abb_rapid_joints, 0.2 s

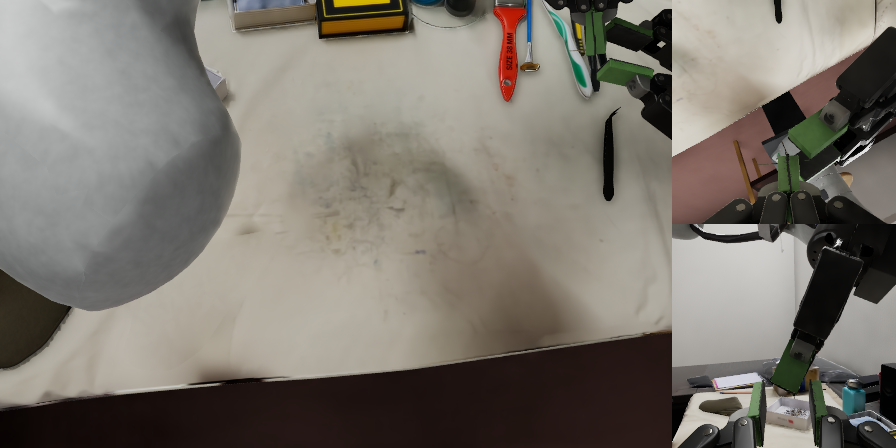R joints 68 -76 -111 -143 26 117 -127, 408 -258 245, 16 95 28, 99 -17 0, 35. L joints -47 34 8 -75 -35 93 -16, 415 -236 258, -49 -26 -83, -16 -91 37, 0. Camera -10 -3 841, 39 -2 -92, 0 -100 2
T_ROB_R: MoveAbsJ [67.6,-75.6,-110.9,-143.4,25.9,117.3,-127.3], vmax, fine, tool0;
T_ROB_R: g_MoveTo 35.2;
T_ROB_L: MoveAbsJ [-46.6,34.4,8.2,-74.9,-35.5,92.7,-16.3], vmax, fine, tool0;
T_ROB_L: g_MoveTo 0.3;

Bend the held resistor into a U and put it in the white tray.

T_ROB_R: MoveAbsJ [68.4,-76.1,-111.0,-143.4,26.1,118.2,-127.7], vmax, fine, tool0;
T_ROB_R: g_MoveTo 34.7;
T_ROB_L: g_MoveTo 0.0;
